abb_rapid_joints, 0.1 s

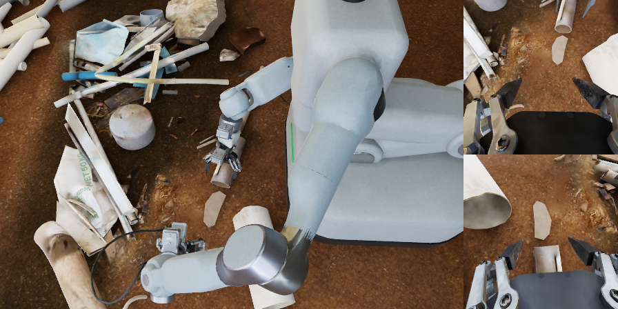R joints -72 81 -2 94 -39 -35 -49, 283 74 91, 17 49 -85, 95 -32 0, 92. L joints -3 -29 87 -68 -35 -23 45, 380 310 151, -3 -57 -82, -100 4 1, 98. Camera 226 683 1304, 1 -51 -86, -100 -2 0
T_ROB_R: MoveAbsJ [-72.3,81.2,-2.0,94.4,-39.1,-34.5,-49.0], vmax, fine, tool0;
T_ROB_R: g_MoveTo 92.1;
T_ROB_L: MoveAbsJ [-3.0,-28.9,86.6,-68.2,-35.0,-22.7,44.9], vmax, fine, tool0;
T_ROB_L: g_MoveTo 98.1;

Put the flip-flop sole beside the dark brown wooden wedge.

T_ROB_R: MoveAbsJ [-71.7,82.1,-2.4,93.7,-39.4,-34.9,-48.8], vmax, fine, tool0;
T_ROB_R: g_MoveTo 93.2;
T_ROB_L: MoveAbsJ [-2.9,-28.9,86.6,-68.2,-35.0,-22.7,45.0], vmax, fine, tool0;
T_ROB_L: g_MoveTo 98.7;
